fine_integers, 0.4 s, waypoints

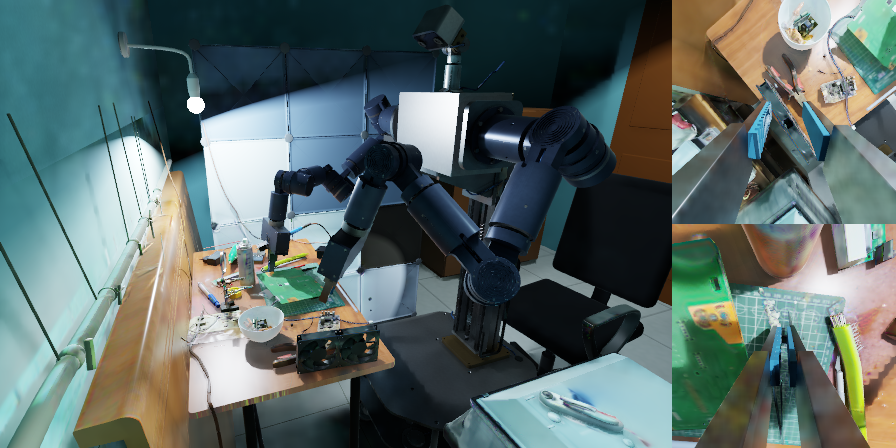R 501 -191 31, 17 2 -99, 11 -99 0, 5. L 457 267 190, 27 -22 -94, -65 -76 -1, 30. Camera 678 926 599, -32 -88 -34, -94 34 0
50055,-19125,3128,-31172,-1717,-2699,547,45656,26694,19029,28023,-10299,5035,2957

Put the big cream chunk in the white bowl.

51498,-11268,16908,-28710,-5015,-7142,0,45679,26687,19047,28039,-10297,5027,2953
